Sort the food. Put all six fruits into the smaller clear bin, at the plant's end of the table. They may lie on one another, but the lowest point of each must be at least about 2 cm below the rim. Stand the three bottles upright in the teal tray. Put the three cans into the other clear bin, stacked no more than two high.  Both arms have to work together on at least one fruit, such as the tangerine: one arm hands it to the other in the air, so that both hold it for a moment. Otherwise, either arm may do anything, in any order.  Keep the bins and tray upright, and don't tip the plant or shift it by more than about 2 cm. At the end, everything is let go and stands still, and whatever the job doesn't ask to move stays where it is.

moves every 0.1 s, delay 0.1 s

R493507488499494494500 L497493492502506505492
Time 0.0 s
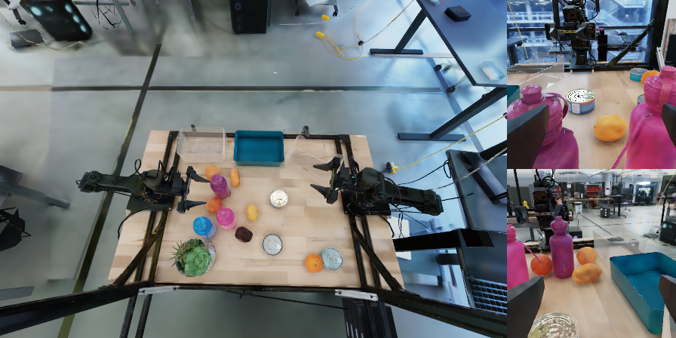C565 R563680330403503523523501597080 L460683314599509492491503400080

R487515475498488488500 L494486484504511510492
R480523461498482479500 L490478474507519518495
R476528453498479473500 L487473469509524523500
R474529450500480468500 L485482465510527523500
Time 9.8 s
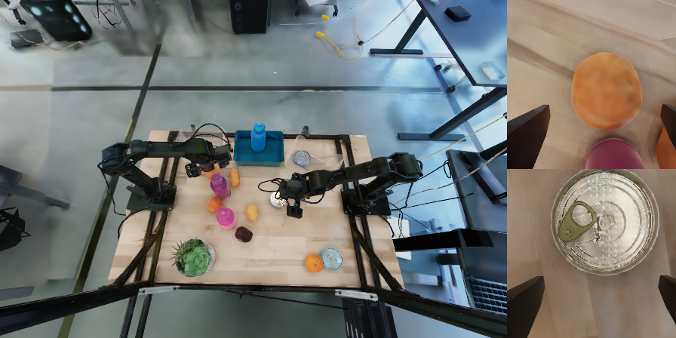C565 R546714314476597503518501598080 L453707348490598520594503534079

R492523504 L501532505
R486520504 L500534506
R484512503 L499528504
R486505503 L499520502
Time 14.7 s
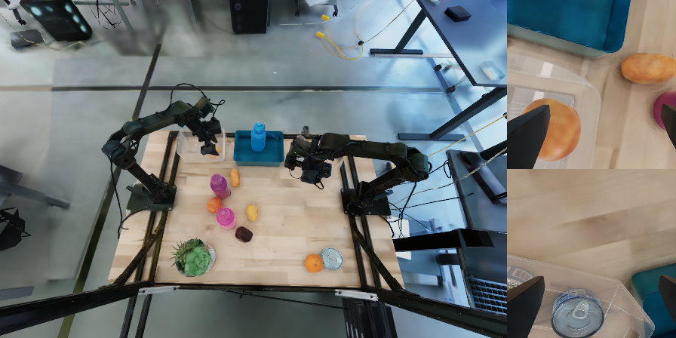C565 R554693339485599506404484523080 L463694370543589486510480403079

R447477466492523520500 L517493479514538496500
R446481466488523520500 L517505479513539497500
R445483466485524520500 L516515480511540499500
R444486466481524519500 L514522481509540500500
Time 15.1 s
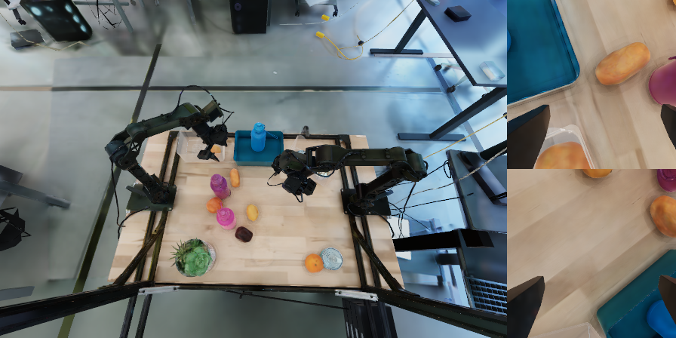C565 R533685325460592504424465555080 L471693362539590479456497410079

R444487465479523518500 L514524482508541501500
R444488465478522517500 L514526482505540502500
R444489465477520516500 L515526482504540503500
R445489465476517514500 L514524483502535502500
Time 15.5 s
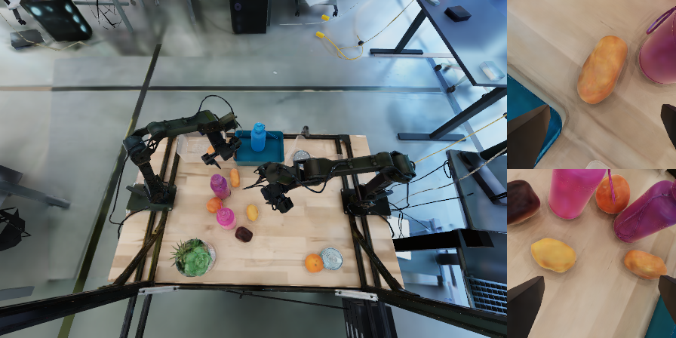C565 R510681310439579496455470584080 L477703354523592468415503448079

R447488466476516513500 L512521485501530502500
R454490471479512510500 L509515489500521501500
R461492475483509508500 L507511493500514501500
R473495483488506505500 L503506496499507501500
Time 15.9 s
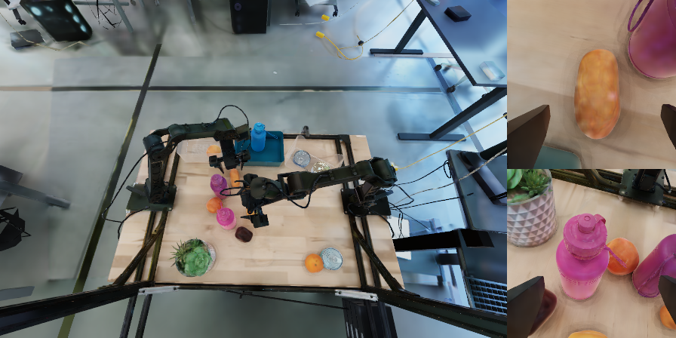C565 R490678297425566488477492597080 L481711348508592462402501483079

R481496488491504503500 L501502499
R490497494496502501500
R496499499
hold
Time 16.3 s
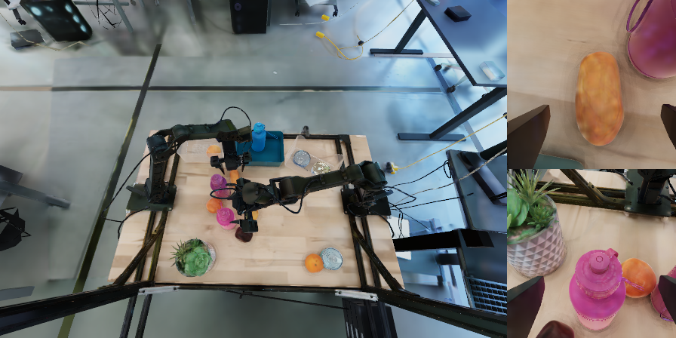C565 R483677293422561486483501598080 L482712347506592461401501486079

hold
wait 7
R495510499500500500492 L501511498500503500494
R489519498500499500492 L502521496500507500494
R483525498500500500495 L502528494500507500495
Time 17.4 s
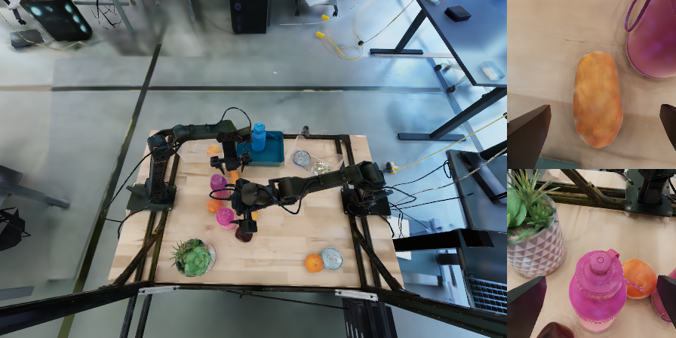C565 R482679293422561486483500598075 L482714347504592461401500489076

R480525496 L503529493501505500500
R482517496 L501523494
R486511498 L501517496
R493504499 L500508498
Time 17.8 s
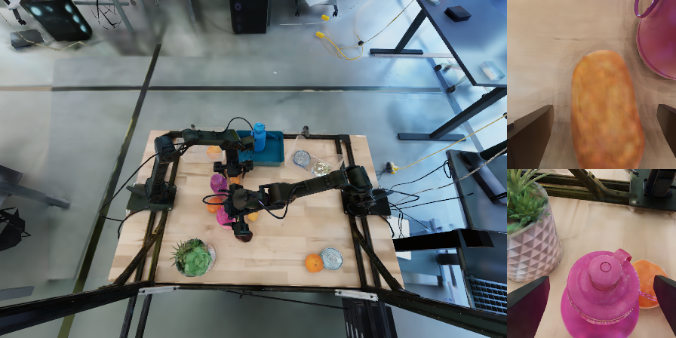C565 R475689292423562486483500598072 L483724344502592461400501496073

R498501500 L500504500
L500500500
hold
hold
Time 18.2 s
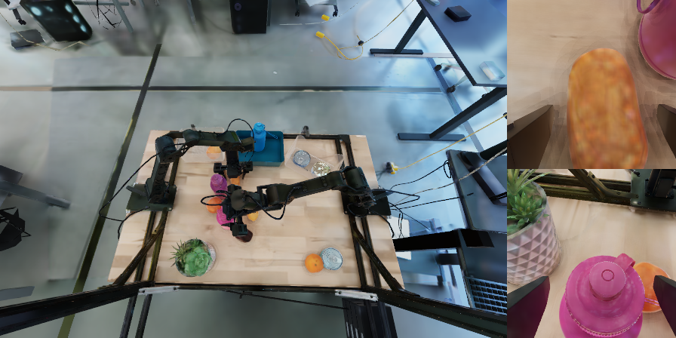C565 R474689291422562486483500598072 L483725344502592461400501495073

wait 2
R500501500500500500460 L500500500500500500460
R500500500500500500460 L500499500500500500460
R500500500500500500460 L500500500500500500460
R500499500500500500460 L500500500500500500460
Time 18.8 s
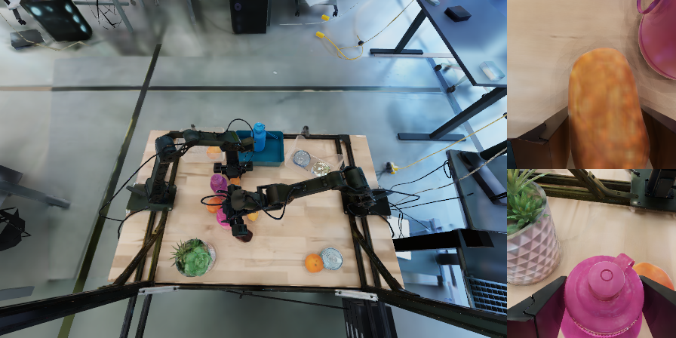C565 R474689291422562486483500598047 L483725344502592461400501495040

R501485500500500500460 L500486500500500500462
R501470500500500500460 L500473500500500500462
R509457515500505500490 L496454506503503499462
R517452531500510500490 L491444512505505498490
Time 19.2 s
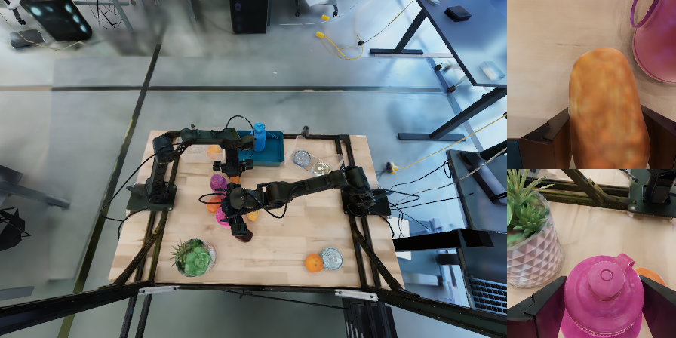C565 R475682292423562487483500599047 L483718344502592462400501496039

R524458545500514500490 L481450529509506497490
R527464552500516500490 L473462543511505497490
R529468553500517500490 L469470551513505499490
R529468554499518499490 L468472551513506500490
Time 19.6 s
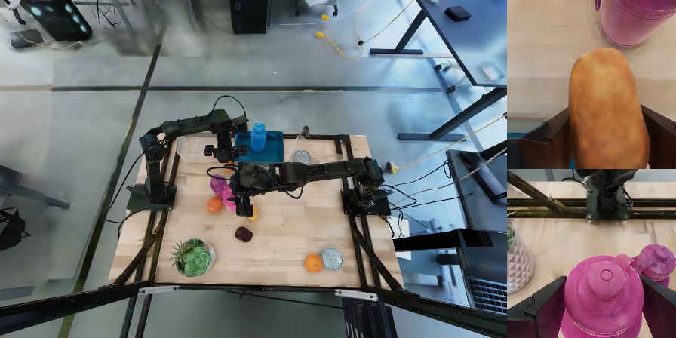C565 R484666310422562502502500600047 L475700357503596473400504503039

R527471555499520499490 L464478549513507503490
R525474558499521500490 L460484549512507504490
R516488563500522501490 L453503540511508506490
R509500566500522501490 L448519532510509508490
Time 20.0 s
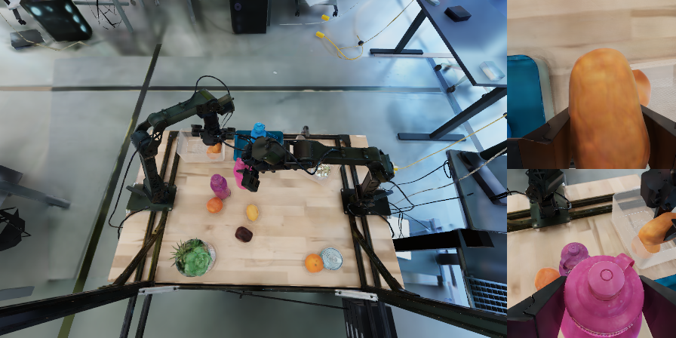C565 R493655332426563523530500596047 L460692376498599488401499513039

R502510567500522500490 L446529525508508510490
R498516566500521500490 L447532524506506510490
R496518565500520501490 L448533521504504510490
R496519565500519501490 L449533520503502510490
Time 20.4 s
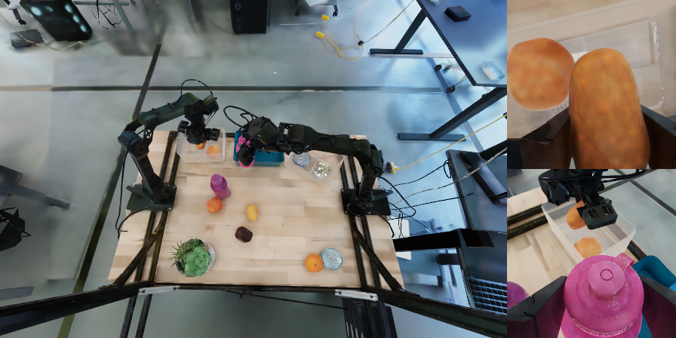C565 R494660359436562544557500583047 L439704386485599498404486523039

R496533551500515501490 L464534515501502507490
R497545538500512501490 L479536509500501504490
R497550518500506500490 L493530504
R498546506 L498522501
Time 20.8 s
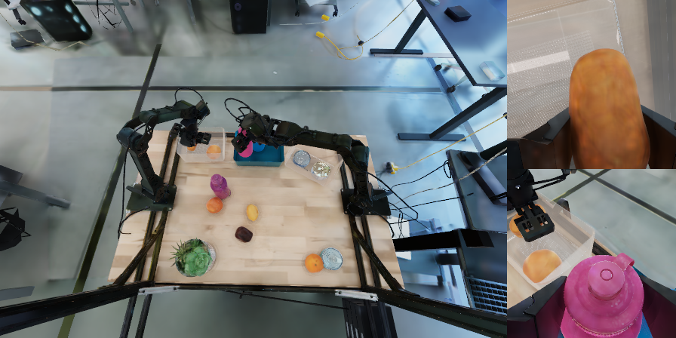C565 R493675377445562556572500570047 L427717391478597500406478525038

R499534500 L500511501
R499524500 L500504500
R500511500
R500502500
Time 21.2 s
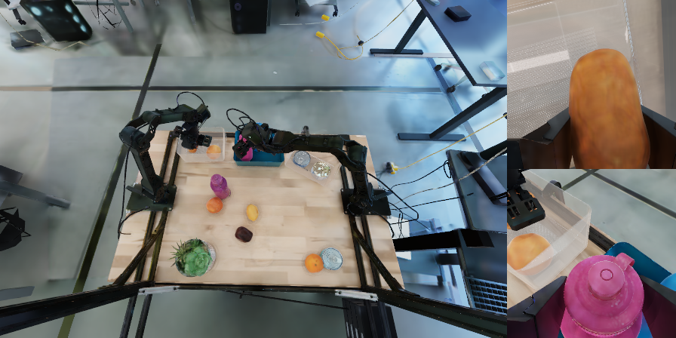C565 R493688378446562556572500569047 L426721391477597500406478525038

hold
hold
hold
R500499500500501501534 L500499500500500500523
R500498500500500501534 L500499500500500500523
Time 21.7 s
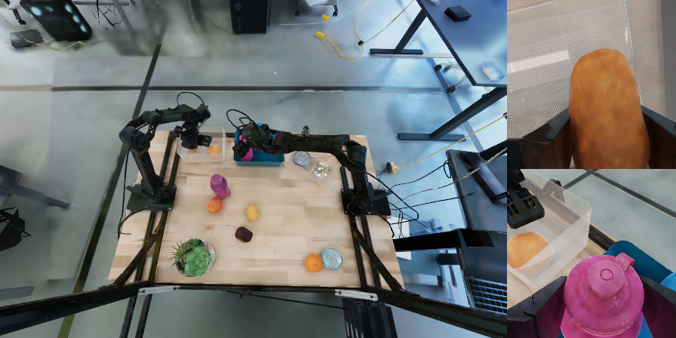C565 R493688378446562557572500569048 L426721391478597500406478525039

R507488493500499500529 L500484500500500500519
R514478485500498499510 L499468499
R526483469499495498500 L500449493502494499500
R536493457498493496500 L501439485504489498500
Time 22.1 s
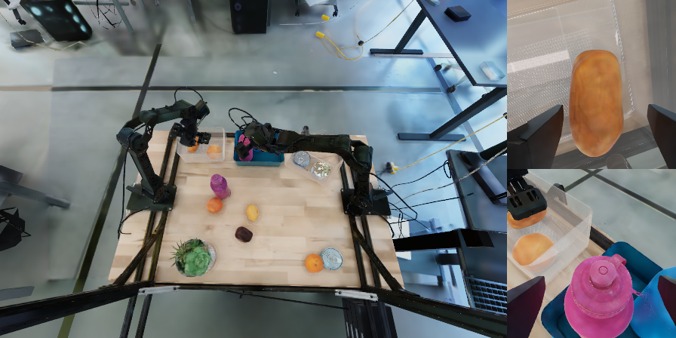C565 R497682374445562556571500570079 L426713391478597500405478524059

R542510451497490493500 L505452463506484496500
R542518449497489492500 L508470443507482495500
R543524449496487491500 L509484433507482494500
R543523449496486491500 L509486432507482492500
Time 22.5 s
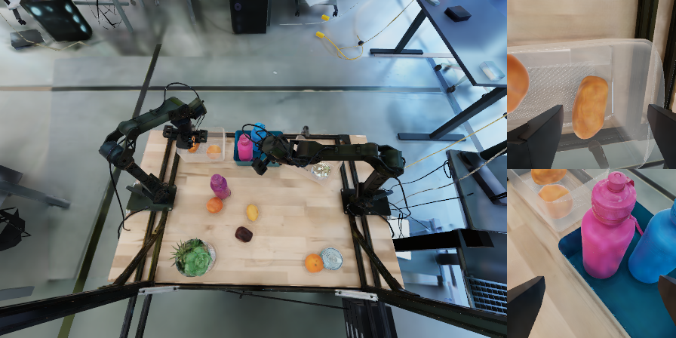C565 R513684355443569546561497579079 L429696375482598505402481501059

R543522448497485491500 L510488431506485491500
R543522449497484490500 L510487431505488490500
R543521449497482490500 L512489431502493489500
R544521449497481490500 L514490431501497489500
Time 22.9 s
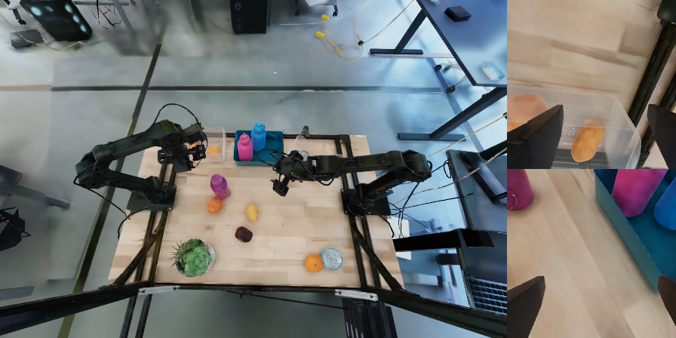C565 R531692334445578530542495591079 L433690348492599512402494482059

R544522448497480490500 L522495433498499489500
R544521448497478489500 L528499435496500489500
R545521448498476489500 L536506440494493490500
R544520449499474490500 L543511445492486491500
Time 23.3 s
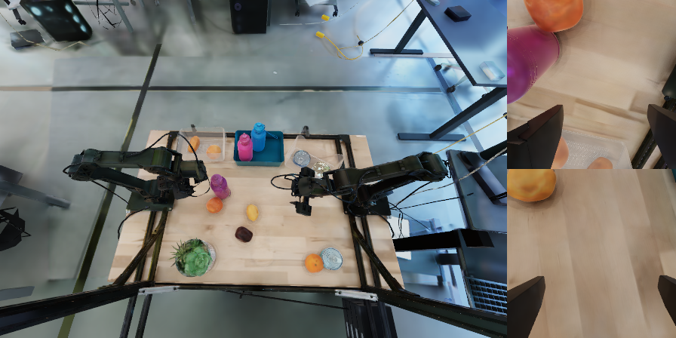C565 R549699314450586511513495599079 L442688322506599511402508479059

R545520449500471490500 L548517451490478493500
R545520448500469490500 L551520455490474494500
R545519447500467490500 L553521458489471496500
R546519448501466490500 L554521459489469496500
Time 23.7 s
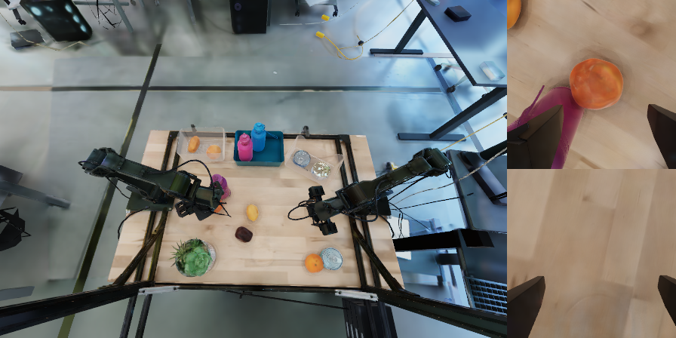C565 R566706294462592493472496596079 L461695303514599503415514450059

R545519449502465491500 L554521459488469497500
R545518450502464492500 L553521460489471498500
R540516457503469494500 L547518465490476499500
R534514463502474495500 L540515469492480500500
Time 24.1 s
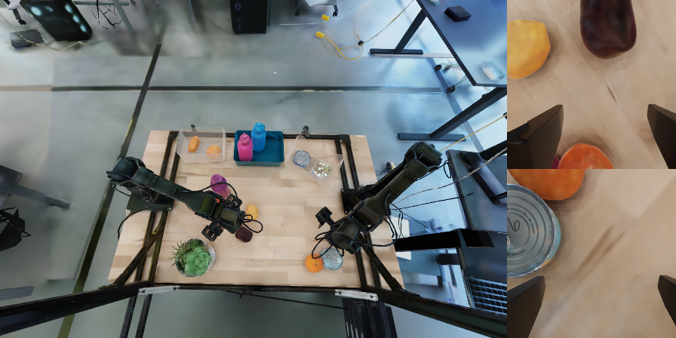C565 R584713274480596481430500571079 L482705288518598497443508418059

R523510473502482497500 L529510478495486500500
R516507481501487498500 L520507485496491500500
R508503491500494499500 L509504492498496500500
R505503498 L503502497
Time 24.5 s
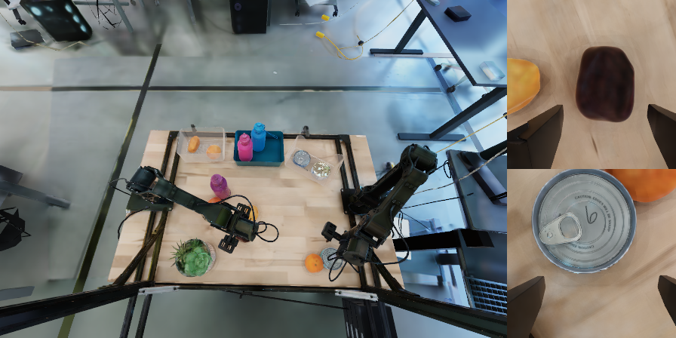C565 R591715265486597479415499553079 L492710280519598494458503409059

R505504499
R505504499
R500500500500500500500
hold
R499498502
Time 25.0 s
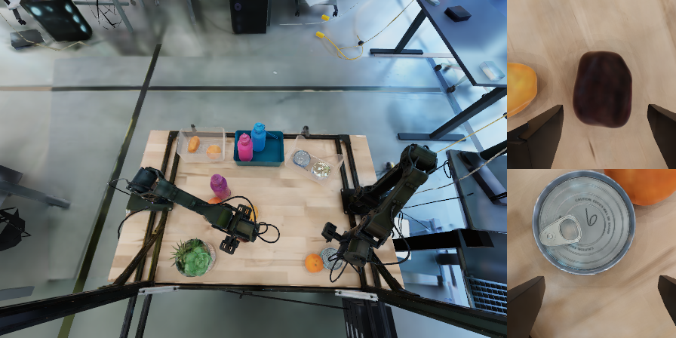C565 R591715265486597480415499553079 L492710279519598494459502409059

R499499504
hold
hold
hold
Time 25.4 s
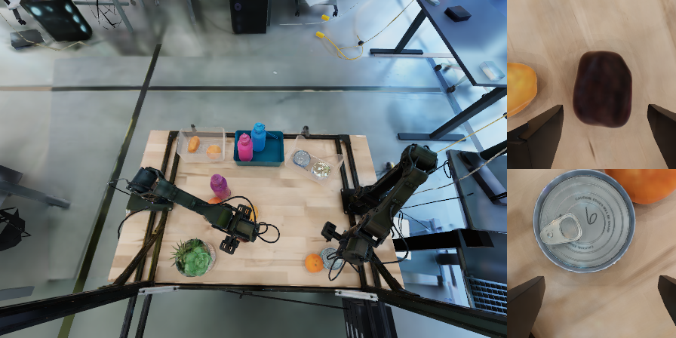C565 R591715265487597479415501553079 L492710279519598494459502409059

hold
R500495500501496500500 L501500500500500500521
R498488500501492500500 L501499500500500500521
R496495501501480499500 L500500500500500500513
